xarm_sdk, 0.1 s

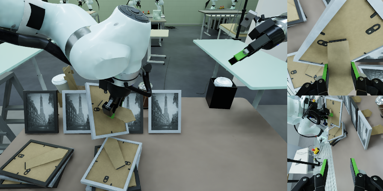R 504 -286 351, -23 84 -49, 76 -15 -63, 51. L 392 145 208, 27 24 -93, 89 -42 15, 48. Camera -68 47 565, 84 0 -54, 0 -100 0
right.set_servo_cartesian([504.4, -286.5, 351.2, -127.9, -37.1, 40.7])
right.set_gripper_position(484)
left.set_servo_cartesian([392.0, 145.5, 207.8, 170.6, -19.1, 68.0])
left.set_gripper_position(461)

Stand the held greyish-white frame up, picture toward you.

right.set_servo_cartesian([504.4, -286.3, 351.2, -127.9, -37.2, 40.7])
right.set_gripper_position(491)
left.set_servo_cartesian([401.8, 86.7, 221.3, 167.6, -19.4, 51.4])
left.set_gripper_position(76)
